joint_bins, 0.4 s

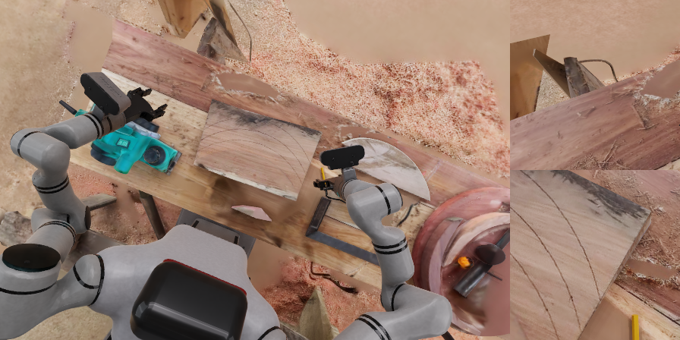R joints 40 82 -118 -89 -116 -92 187, 313 -250 82, 0 0 -100, 57 -82 0, 63. L joints 1 -114 66 120 139 97 -154, 324 292 128, 51 -19 -84, -38 -93 -1, 53. Camera 322 -4 920, -8 -4 -100, 39 -92 0

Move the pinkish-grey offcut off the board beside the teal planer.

128 128 128 128 128 128 128 255 125 139 144 135 121 133 117 206
